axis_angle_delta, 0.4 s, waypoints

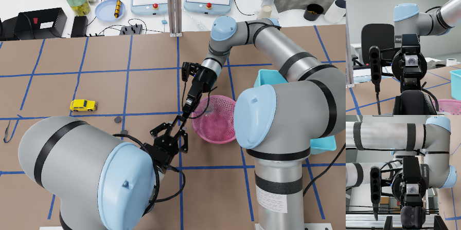R 462 -28 188, -87 50 0, -1 -1 -100, 47. L 431 -10 187, 87 -49 -1, -49 -87 0, 25. Camera 167 -10 806, 42 4 -91, -2 -100 -5

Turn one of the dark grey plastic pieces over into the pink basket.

right position: -0.1 0.1 0.0; rotation: 0.68 -0.69 0.26 0.1; gripper: 4.7
left position: 0.6 -0.3 0.1; rotation: -0.49 -0.55 -0.68 0.2; gripper: 0.0
